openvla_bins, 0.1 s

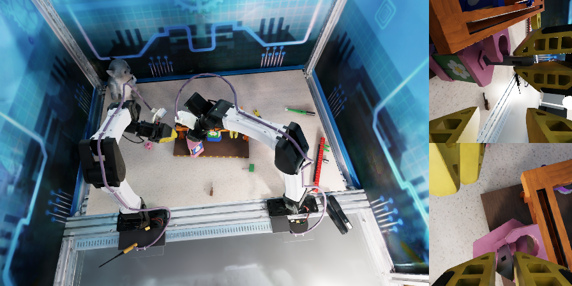R -90 -34 935, -46 29 84, 27 -86 44, 11. L -166 -25 923, 90 25 37, 43 -23 -88, 34. Camera 982, -2 -47 -89

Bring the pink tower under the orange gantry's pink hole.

128 127 129 128 128 128 0 128 128 128 128 128 128 95
